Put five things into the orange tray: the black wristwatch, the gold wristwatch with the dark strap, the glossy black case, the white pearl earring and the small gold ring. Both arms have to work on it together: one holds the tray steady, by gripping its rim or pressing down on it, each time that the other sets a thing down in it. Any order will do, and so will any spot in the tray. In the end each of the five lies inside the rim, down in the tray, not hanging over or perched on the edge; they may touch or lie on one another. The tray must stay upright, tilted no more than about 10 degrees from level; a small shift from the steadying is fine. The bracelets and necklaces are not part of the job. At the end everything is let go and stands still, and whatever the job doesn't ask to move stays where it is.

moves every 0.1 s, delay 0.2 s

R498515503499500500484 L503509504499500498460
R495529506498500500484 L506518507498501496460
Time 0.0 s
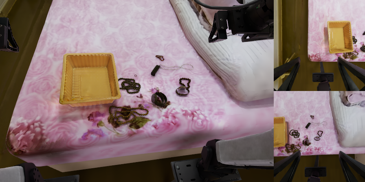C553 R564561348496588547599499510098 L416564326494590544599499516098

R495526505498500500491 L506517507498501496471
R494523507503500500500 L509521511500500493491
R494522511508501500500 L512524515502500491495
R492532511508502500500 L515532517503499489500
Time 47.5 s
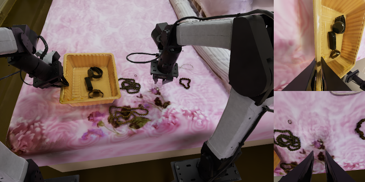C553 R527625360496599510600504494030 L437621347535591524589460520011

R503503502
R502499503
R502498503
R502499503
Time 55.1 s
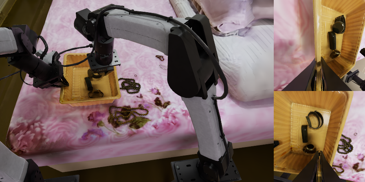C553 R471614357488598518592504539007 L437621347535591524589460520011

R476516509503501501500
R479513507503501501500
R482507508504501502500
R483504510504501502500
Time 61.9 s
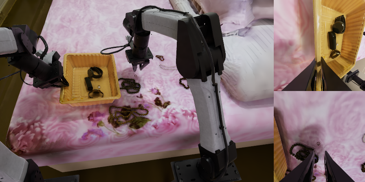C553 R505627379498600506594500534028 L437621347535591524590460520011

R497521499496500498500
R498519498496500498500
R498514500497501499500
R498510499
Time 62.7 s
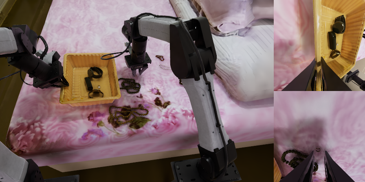C553 R504635380501600501594499534028 L437621347535591524590460520011

R499508499
R499505499499501499495
R499504499499501500495
R499504498499501499494
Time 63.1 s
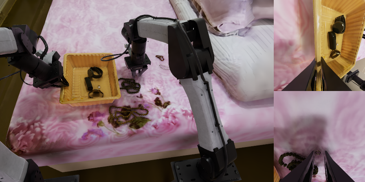C553 R504637380501600500594499534027 L437621347535591524590460520011

R500504498499501499494
R500504498499501499494
R500504498499501499494
R500504497499501499494
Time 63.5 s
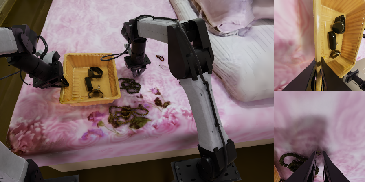C553 R504637380501600500594500534018 L437621347535591524590460520011

R500504497499501499495
R500504497499500499495
R500504497499500499495
R501504497499500500495
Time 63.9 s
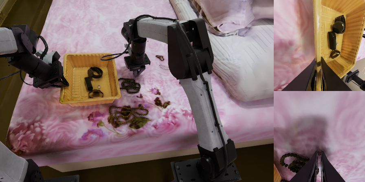C553 R504637380501600500594500533011 L437621347535591524590460520011

R501504498499500500495
R501504497499499500507
R501504498
R501504498
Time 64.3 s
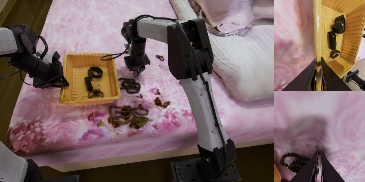C553 R504637380501600500595500533011 L437621347535591524590460520011

R501504498
R501504498
R501504498
R501504498
R501504498
R501504498
R501504498
R501504497
R501504498
R501504498
R501504498
R501490498501500501500
R501477498503500502500
R500455498508502504500
R500434499512503506500
R495413501517504509500
R494420507517504509500
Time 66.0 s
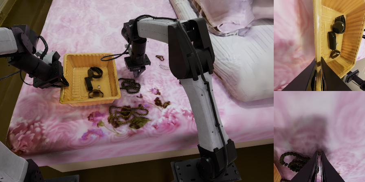C553 R504636378501600499595499532011 L437621347535591524590460520011

R493419505518504509500
R480431497516502508500
R466435490516499508500
R456444487514497507500
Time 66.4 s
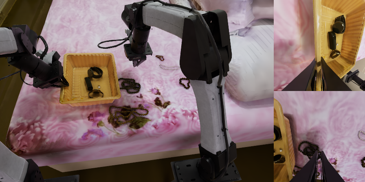C553 R502618379494599512596502529011 L437621347535591524590460520011

R454450488513497508500
R458457493512498507500
R463467495510499506500
R463475495508499505500
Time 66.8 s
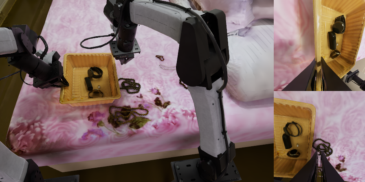C553 R487611372490598518594503535011 L437621347535591524590460520011

R462486494506499504500
R464501493504499502500
R467508494502500501500
R469509496502500501500
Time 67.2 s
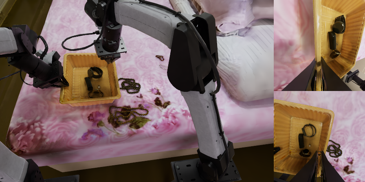C553 R474608368486597522592504539011 L437621347535591524590460520011

R476513501502501501500
R482517503501502500500
R487518505501503499500
R489509508502503501500
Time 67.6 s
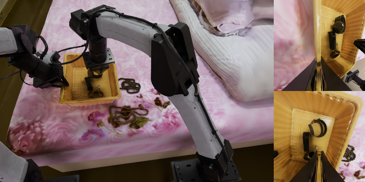C553 R465619363490598517591502541011 L437621347535591524590460520011

R491504508503502501500
R491498509504502502500
R491497511504501503500
R492498510504501503500
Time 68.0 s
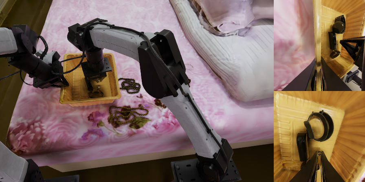C553 R464629362495599513592499540011 L437621347535591524590460520011

R493497509503500502500
R493493510504500503500
R492491509504500503500
R494491508504500503500
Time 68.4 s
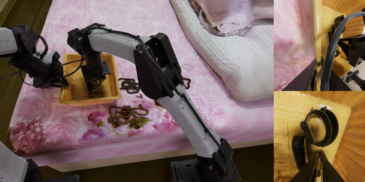C553 R463633362497599512592498540011 L437621347535591524590460520011

R493494508504500503500
R493497507503500502500
R493497507503500502500
R494497507503500502514
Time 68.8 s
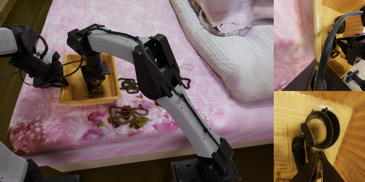C553 R462634362497599512592498540011 L437621347535591524590460520011

R495497506503500502510
R494497506503500503505
R491498505502500504500
R492498505502500504500
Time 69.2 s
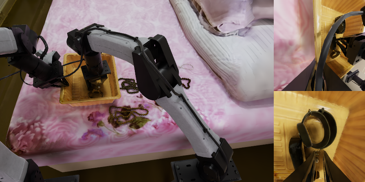C553 R464634363499599513592495539022 L437621347535591524590460520011

R492498505502500504500
R492498505502500504500
R493498504502500503500
R494498503501500503500
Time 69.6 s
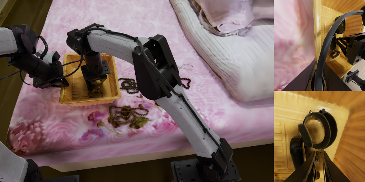C553 R463634363499599513592496540021 L437621347535591524590460520011

R497498502
hold
R502499499
R503499498
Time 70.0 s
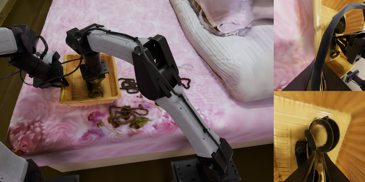C553 R461633364495599515592499539021 L437621347535591524590460520011

R504499498
R504499498
R503499498
R503499499
R502499499
R502499499
R502499499
R502487499501500501500 L500500500500500500531
R502475500503500503500 L500500500500500500531
R502460499504500505500 L500498500501500500518
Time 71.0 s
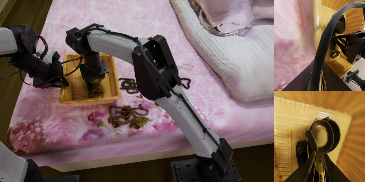C553 R461633364495599515592499539021 L437621347535591524590460520018

R502446499506500507500 L499497499
R501437501508500509500 L499496499
R505429500509500509539 L497491497503499501500
R510430497509501509540 L495484496505498501500
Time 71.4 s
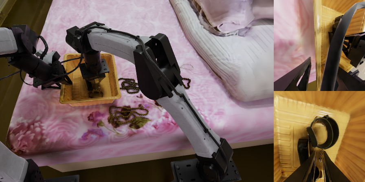C553 R461630363493599515592500540021 L437621347535591524590460520042

R513437495507501508520 L493480496507498502500
R523440491506502506500 L487466493512495503500
R531440488506502506500 L482456490515493504500
R534447487505502505500 L482457489515493504500
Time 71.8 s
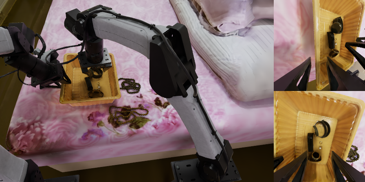C553 R463614362487597520592504540060 L436617346534590527590460519042

R531451490505503505500 L484463491513494504500
R520464497505502504500 L491482494507497502500
R513477500504502503500 L495495495
R508485501503501502500 L498500497
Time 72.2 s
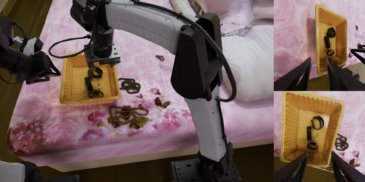C553 R471603357485596522592505539060 L431604344528586543590461519042

R507486501503501502500 L498500497
R506484502504501503500 L498500498
R506483503504501503500 L498500498
R505483504504501503500 L499499498
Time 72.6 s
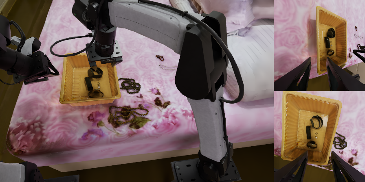C553 R472602356486597522592505538060 L431604343528585544590461519042

R502485505504501503500 L499498499
R500491503503500502500 L500497500
R499497502 L500497501
R499501502 L500498501
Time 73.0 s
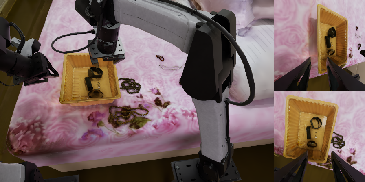C553 R474598356483596524592507538060 L431604343528586544590461520042

R500502501
R500502500
R500503500
R500503500
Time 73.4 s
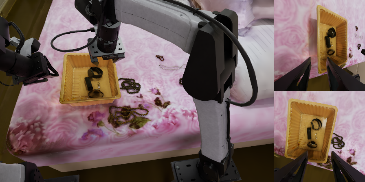C553 R474597357483595525592507538060 L431604343528585544590461519042

R500502500
hold
hold
hold
hold
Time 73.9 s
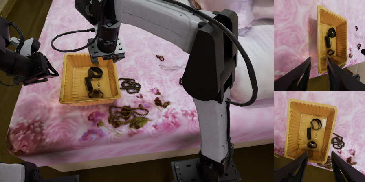C553 R474598357483595525592507538060 L431604343528585544590461519042

hold
hold
hold
hold
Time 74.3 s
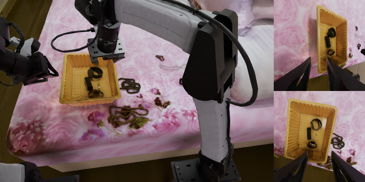C553 R474598357483595525592507538060 L431604343528585544590461519042

hold
hold
hold
hold
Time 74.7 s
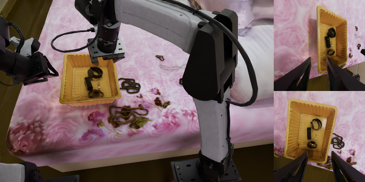C553 R474598357483595525592507538060 L431604343528585544590461519042

done
